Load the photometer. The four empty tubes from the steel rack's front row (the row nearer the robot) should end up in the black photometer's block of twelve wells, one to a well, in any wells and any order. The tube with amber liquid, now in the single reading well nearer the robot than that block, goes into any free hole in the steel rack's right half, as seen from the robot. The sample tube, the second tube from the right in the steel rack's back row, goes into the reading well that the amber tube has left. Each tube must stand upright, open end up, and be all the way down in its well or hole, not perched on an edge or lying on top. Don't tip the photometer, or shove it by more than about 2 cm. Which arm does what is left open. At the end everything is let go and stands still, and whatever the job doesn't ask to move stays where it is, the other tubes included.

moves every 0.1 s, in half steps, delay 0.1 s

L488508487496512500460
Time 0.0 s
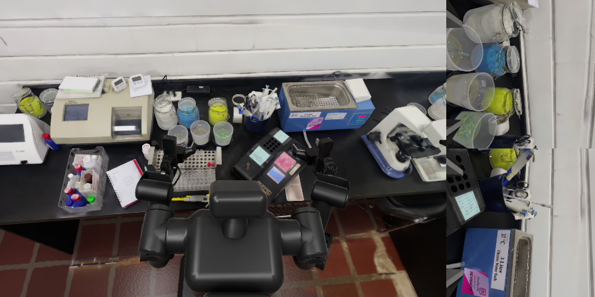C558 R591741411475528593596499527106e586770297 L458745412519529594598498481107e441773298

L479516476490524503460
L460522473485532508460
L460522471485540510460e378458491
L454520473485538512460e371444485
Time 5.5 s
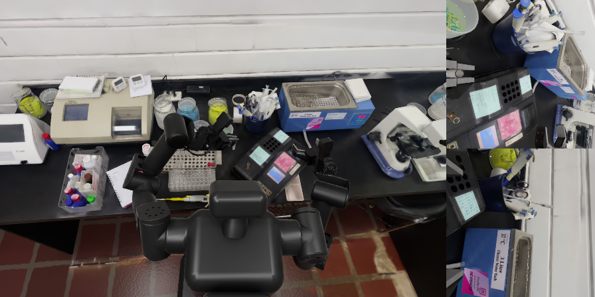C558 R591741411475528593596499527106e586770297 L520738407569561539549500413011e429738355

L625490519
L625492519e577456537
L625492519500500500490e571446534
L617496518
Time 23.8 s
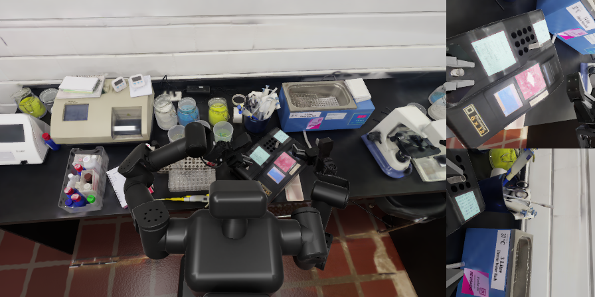C558 R591741411475528593596499527106e586770297 L530754388569570517526499403019e420727356

L388500506503490496500
L376516507503488496500
L379516503502488496500
L375518503502486496500
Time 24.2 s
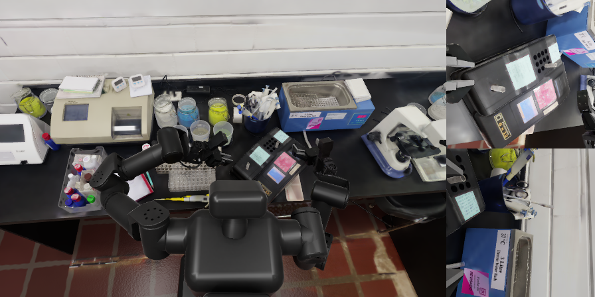C558 R591741411475528593596499527106e586770297 L508753390570568523531500405019e400723342

L377516503502486496500
L375518503502486498500e432450385
L377518503502486496500e446436390
L375520503500486496500
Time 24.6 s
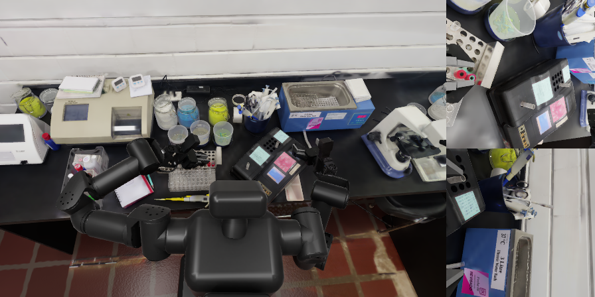C558 R591741411475528593596499527106e586770297 L483755391571564530539500408019e384713319

L371522503500488498500
L378522505500488500500
L382524504500488500500
L412518503500492500500
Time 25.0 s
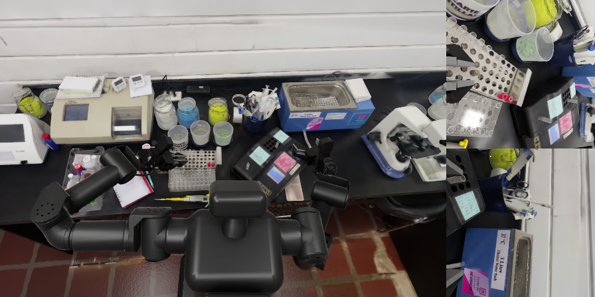C558 R591741411475528593596499527106e586770297 L458758392570561536545500411019e378697303

L436516502498494500500
L470508502
L488506503
hold
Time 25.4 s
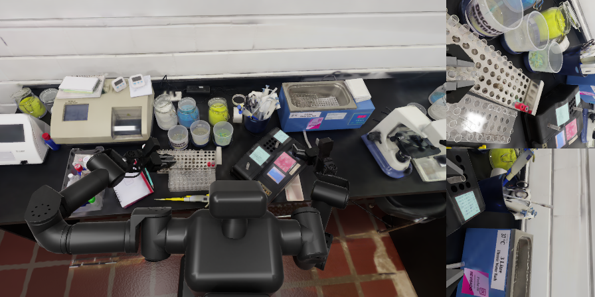C558 R591741411475528593596499527106e586770297 L447760392569562538548500412019e378692299

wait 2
L500514502
L500528500
L502536498
L500538500
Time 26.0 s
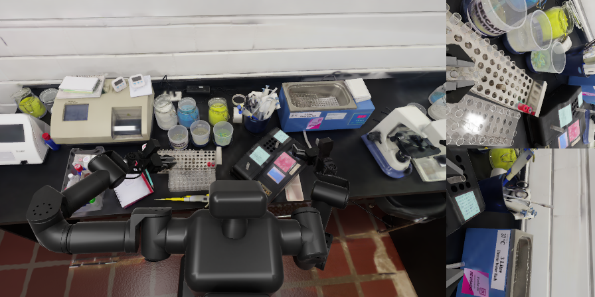C558 R591741411475528593596499527106e586770297 L447764392569562538548500412019e378693299

L500522500
L500508500
hold
hold
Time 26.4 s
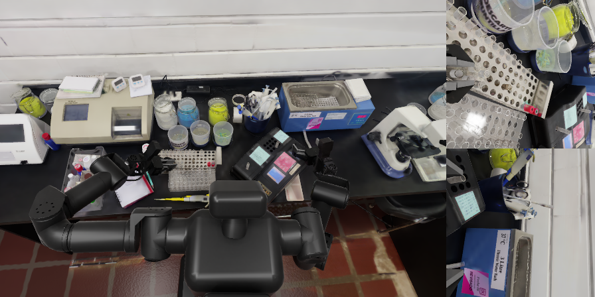C558 R591741411475528593596499527106e586770297 L447768392569562538548499412019e378695300

L500500500500498500481
L500500500500498500481
L502500500500500500490
L500500500500500500490
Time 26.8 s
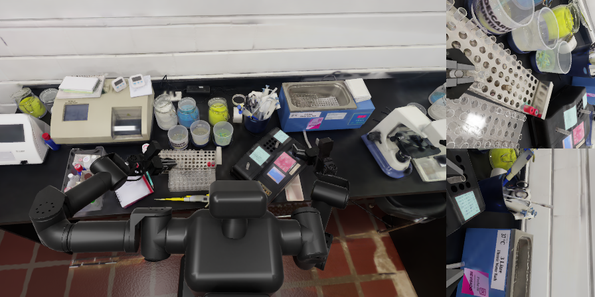C558 R591741411475528593596499527106e586770297 L447768392569562538549500413010e378695300

L500486502500500500490
L500472504
L499454506
L498446504
L500444502
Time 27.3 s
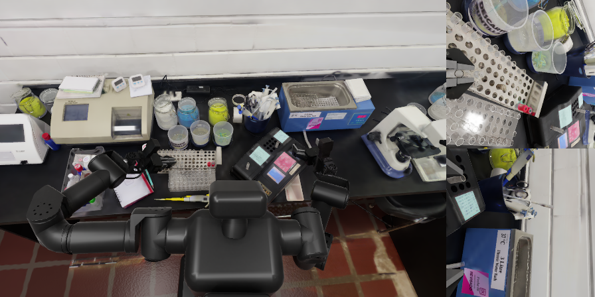C558 R591741411475528593596499527106e586770297 L447762392569562538549499413011e378693299

L500444502
L500438502
L500432504
L527434511
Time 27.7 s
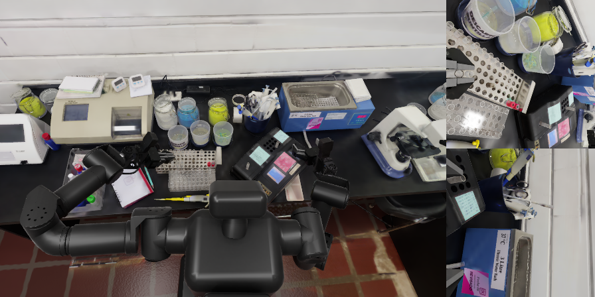C558 R591741411475528593596499527106e586770297 L447751392569562538549499413011e379689297

L553438518
L587456524
L608474529
L622482528
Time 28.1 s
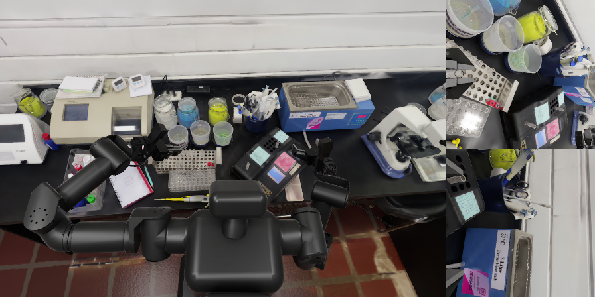C558 R591741411475528593596499527106e586770297 L459742396568563538550499413011e379697305

L620480530
L619478532
L617480532
L616484530e590562612
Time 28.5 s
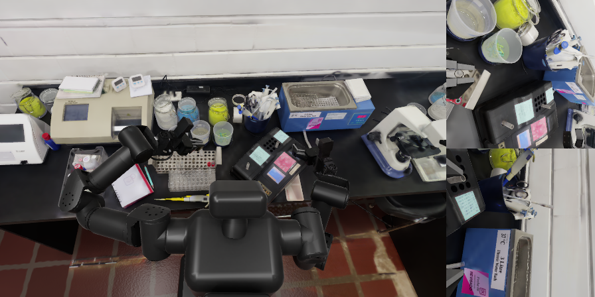C558 R591741411475528593596499527106e586770297 L483740402568562539549500413011e389718328

L616486528e597548603
L618486528
L614488528
L614490528
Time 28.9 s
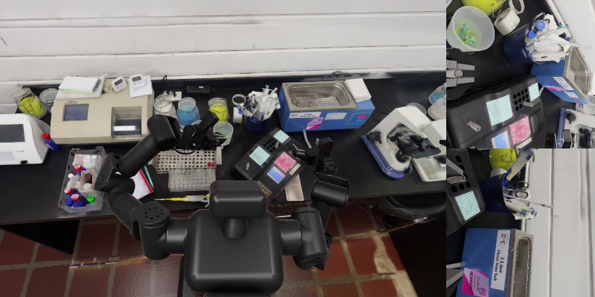C558 R591741411475528593596499527106e586770297 L507738409569562539549500413011e409727348

L614490528500500500490
L614492528e589480554
L614494526e588474546
L610494529
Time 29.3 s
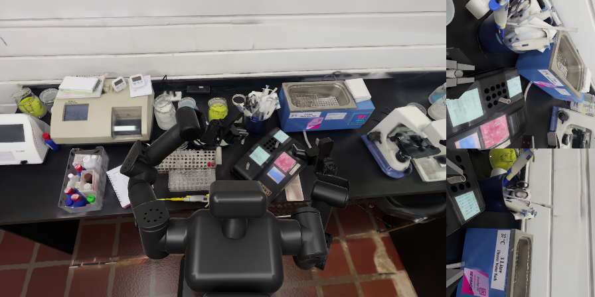C558 R591741411475528593596499527106e586770297 L530737415569561539549500413011e429726361

L612492529
L608492529
L602492528
L575494521e558460513
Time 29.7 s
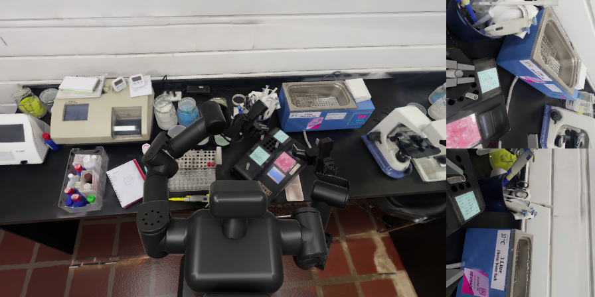C558 R591741411475528593596499527106e586770297 L553736421569562538549500413011e447721367

L550494514e535464510
L520498512
L506498503
hold
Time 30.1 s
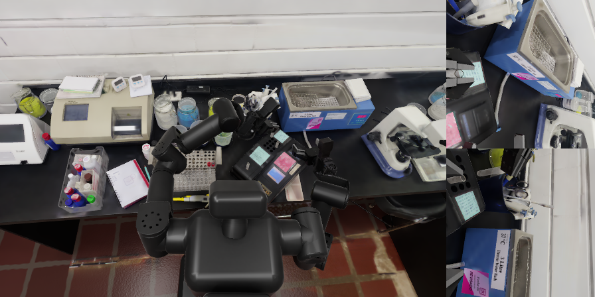C558 R591741411475528593596499527106e586770297 L562735423569562538549500413011e455715369

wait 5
L500514500
L498528500
L498542496
L500546496
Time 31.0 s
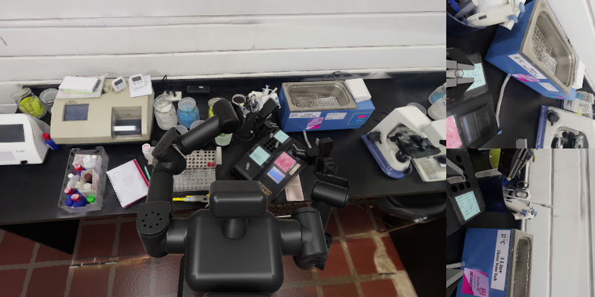C558 R591741411475528593596499527106e586770297 L562738424569561539549500413011e455717368

L502542496
L500536496e486502500
L500532498e484500500
L496534500
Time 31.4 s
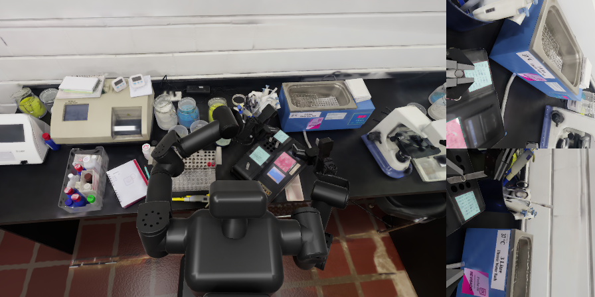C558 R591741411475528593596499527106e586770297 L562746423569561539549500413011e453720368

L500534498
L500538498
L500532498
L500528500
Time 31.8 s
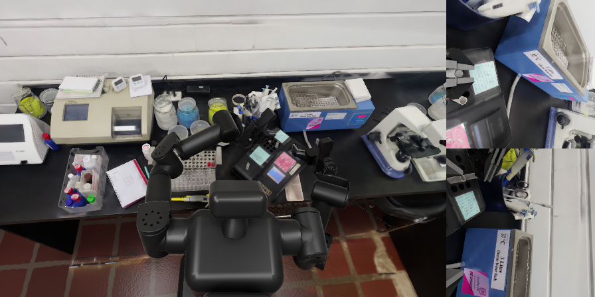C558 R591741411475528593596499527106e586770297 L562752424569561539549500413011e452722367

L500516500
L500508500e494494503
Le494492503
hold
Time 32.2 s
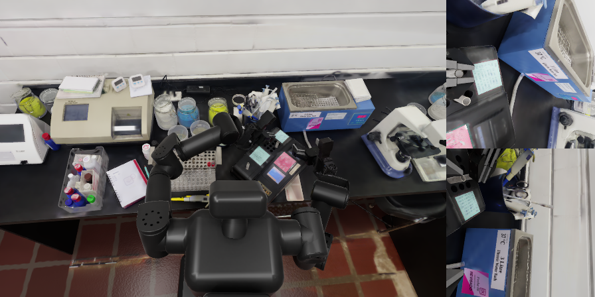C558 R591741411475528593596499527106e586770297 L562755423569562538549500413011e452722367

hold
hold
L498498500500498500514
L498498500500498500509
L502482498500500498506
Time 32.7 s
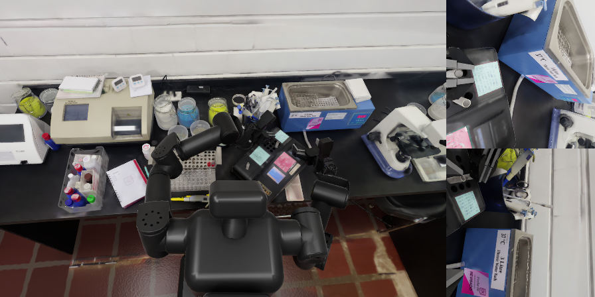C558 R591741411475528593596499527106e586770297 L562755424568562539550500413015e451722367

L502468496
L471458491
L442456485502498500500e444484501
L407482479502494500500
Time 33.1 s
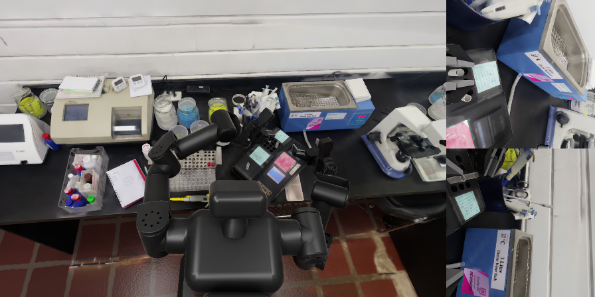C558 R591741411475528593596499527106e586770297 L558749422569561539550499413019e447721367

L389502469502494500500
L381520464498492502500
L383516464500492500500
L383514464500492500500e400528440
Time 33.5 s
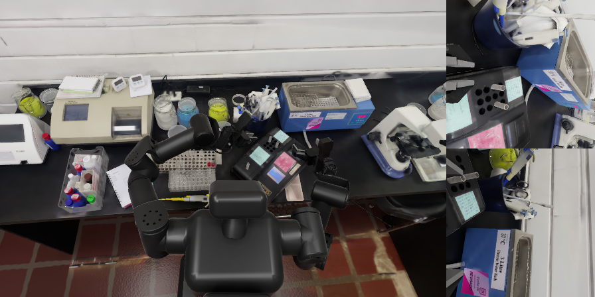C558 R591741411475528593596499527106e586770297 L535749416566561543554500416019e426723361

L381516462500490500500e403524431
L385516462500490500500
L381518464500490500500
L383516464500490500500
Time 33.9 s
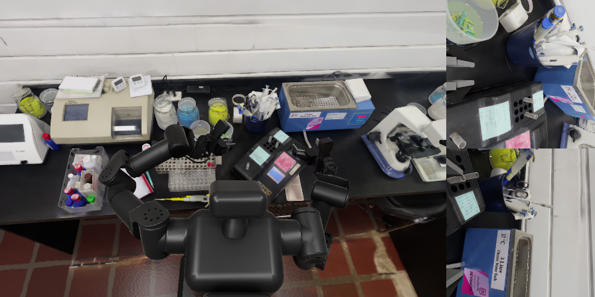C558 R591741411475528593596499527106e586770297 L511752409563561547560500420019e405725346

L381516464500490500500
L381516464500490500500
L379518464500490502500e430450386
L381520464498492502500e440430384
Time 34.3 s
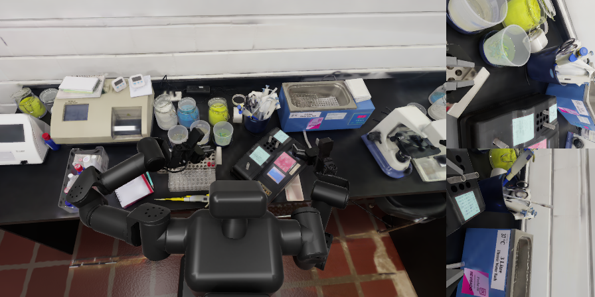C558 R591741411475528593596499527106e586770297 L486755402561560552565500424019e387717325

L381520464498492502500
L381522464498492502500
L385526462498492502500
L414522470498494502500
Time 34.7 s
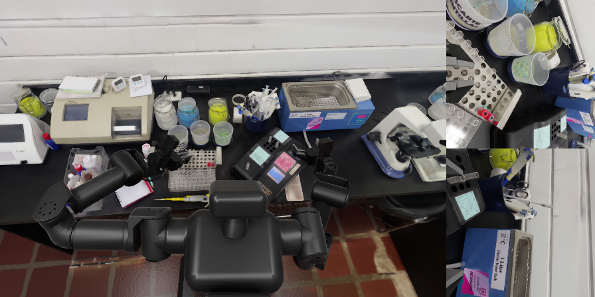C558 R591741411475528593596499527106e586770297 L462757396558560555569500427019e379700304

L439518479496496502500
L471510491
L490506497
hold
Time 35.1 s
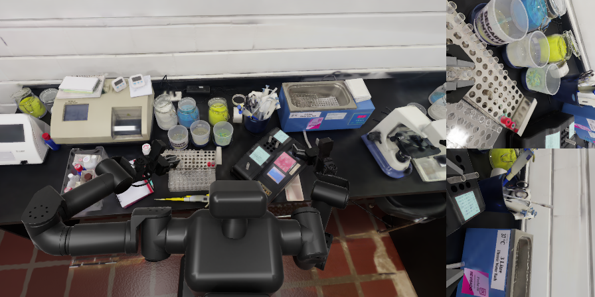C558 R591741411475528593596499527106e586770297 L452760392557561555570500429019e379689297

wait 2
L500516498
L500532498
L500538498
L500536500
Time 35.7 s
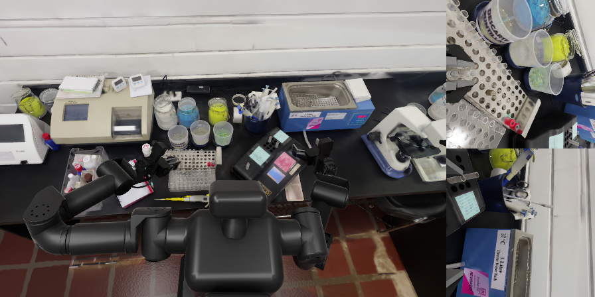C558 R591741411475528593596499527106e586770297 L452764392557561555570500429019e378691297

L500522500
L500508500
hold
hold
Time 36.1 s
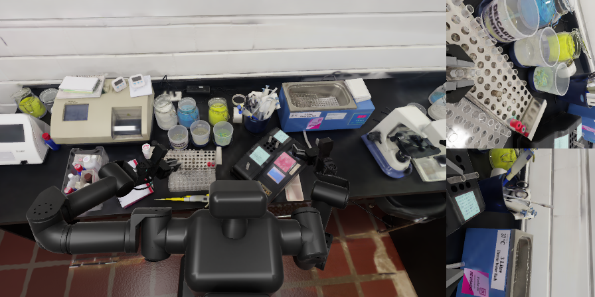C558 R591741411475528593596499527106e586770297 L452767392557561555570500429019e378693298

L500500502500500500481
L500500502500500500481
L500500500500500500490
L500502500500500500490
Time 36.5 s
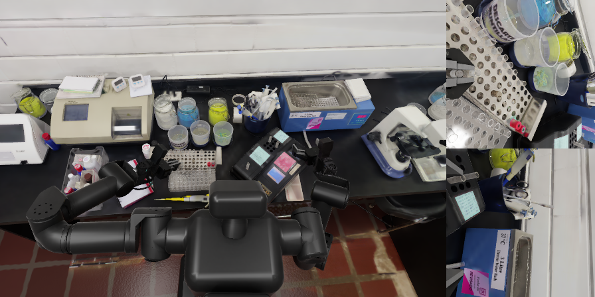C558 R591741411475528593596499527106e586770297 L452767392557561555570500429010e378693298

L500486502500500500490
L500472504
L500454504
L500448502
L500444502
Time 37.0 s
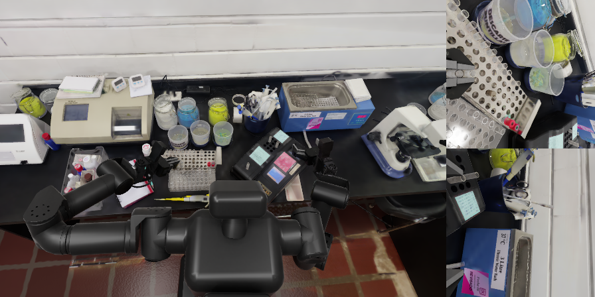C558 R591741411475528593596499527106e586770297 L451761392557562555570499429010e379690297

L502446502
L502440502
L500432500
L529432507502502502490
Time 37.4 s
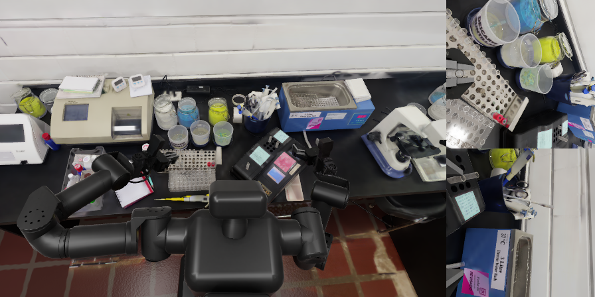C558 R591741411475528593596499527106e586770297 L452750392557562555570499429010e379687295

L558436511502504502490
L598456514504508500490
L617476518504508500490
L631484514502512496490
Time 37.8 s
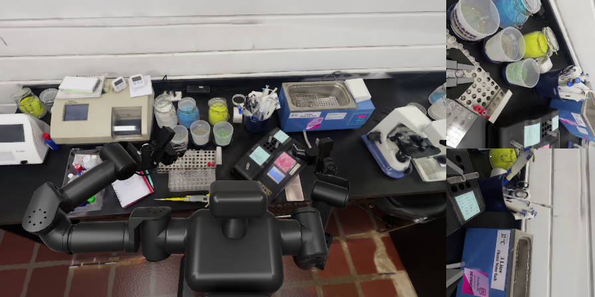C558 R591741411475528593596499527106e586770297 L464742395556563554569501428010e380696305

L627480521503512496490
L627480521503512496490
L627484517500512498490e594572626
L625488515500512498490e601552615
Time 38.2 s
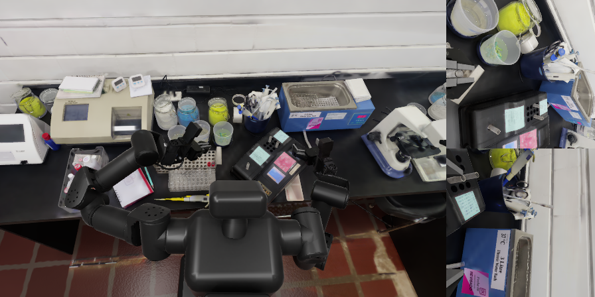C558 R591741411475528593596499527106e586770297 L490740399560562551564501423010e392720331

L627486515500512498490
L623492515500510500490
L625492515500512500490
L621494516500510500490
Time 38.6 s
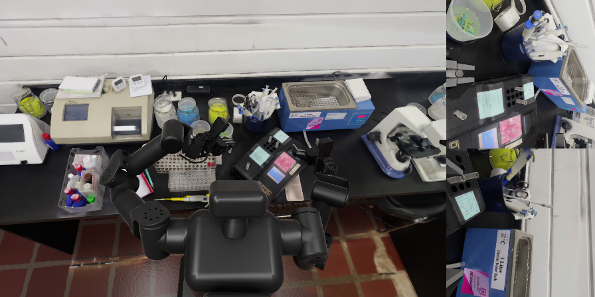C558 R591741411475528593596499527106e586770297 L516737403564561546558500419010e412726352

L619492518500510500490
L621494516500510500490
L621494516500508500490
L617494514500506500490
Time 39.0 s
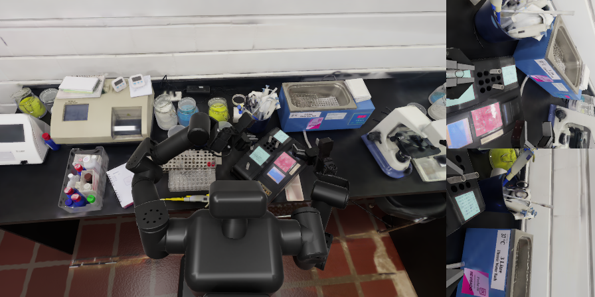C558 R591741411475528593596499527106e586770297 L540736406567561542553500415010e433725363

L611492517500506500490
L584494512
L555496507
L525500505
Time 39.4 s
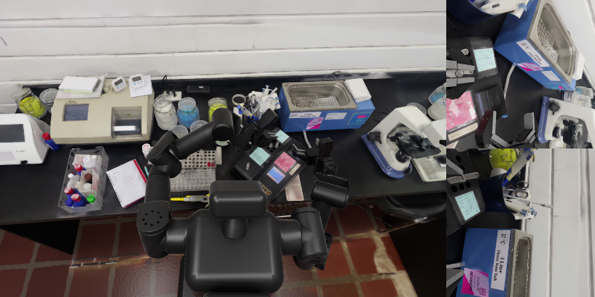C558 R591741411475528593596499527106e586770297 L560735409569561539550500413010e450721367

L508500501e500484504
Le495486505
hold
hold
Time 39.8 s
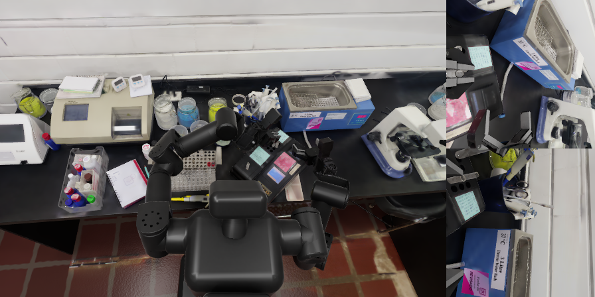C558 R591741411475528593596499527106e586770297 L562735409569561540550500413010e452719368

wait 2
L498514498
L500528498
L500542498
L500544496e488506497
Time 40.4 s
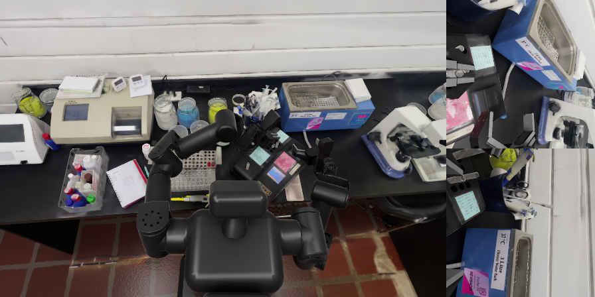C558 R591741411475528593596499527106e586770297 L562738410569561540550500413010e451720368

L500540496e486502500
L498534498
L500532500
L500534498
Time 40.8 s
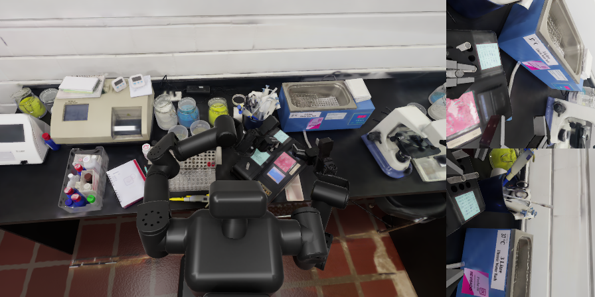C558 R591741411475528593596499527106e586770297 L562746409569561540550500413010e448722367

L500536496
L500536498
L502532498e496502498
L502526500e496496500
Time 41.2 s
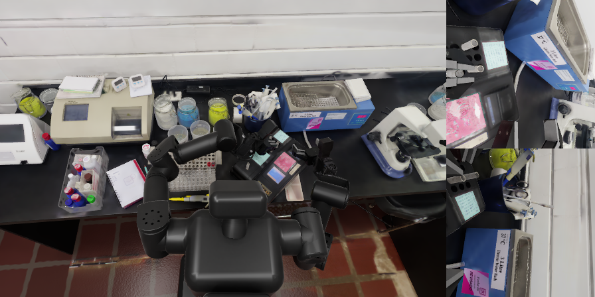C558 R591741411475528593596499527106e586770297 L562752409569561539550500413010e448725366

L500514502
L498506502
hold
hold
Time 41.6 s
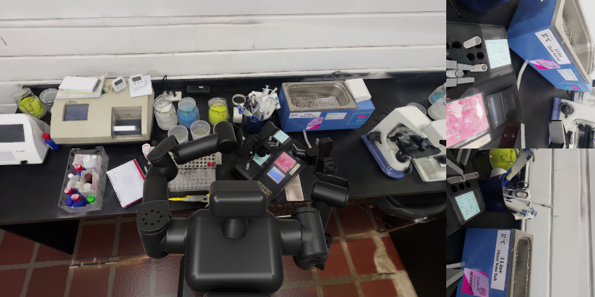C558 R591741411475528593596499527106e586770297 L562755409569561539550500413010e447724366

L500500500500500502514
L500500500500500502509
L500484500500502500506
L500466498
L473456497500496500500
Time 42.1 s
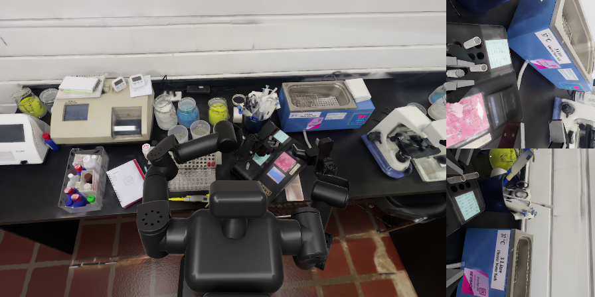C558 R591741411475528593596499527106e586770297 L562753409569562539549500413018e446724366

L449456492500494500500
L414480488502490500500
L393500485502488500500
L385518480498488500500
